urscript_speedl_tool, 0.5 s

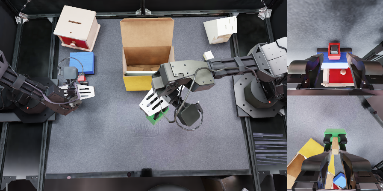R 45 721 190, -3 100 -4, -73 -5 -68, 16. L -286 966 347, -3 73 69, -100 0 -4, 49. Camera 1010, -1 96 29, 100 1 0

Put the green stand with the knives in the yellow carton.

speedl(in_tool([-0.076, -0.096, -0.083, -0.11, -0.07, 0.61]), a=5) # right
rq_move(255) # right
speedl(in_tool([0.000, 0.000, 0.000, 0.00, 0.00, 0.00]), a=5) # left
rq_move(21) # left
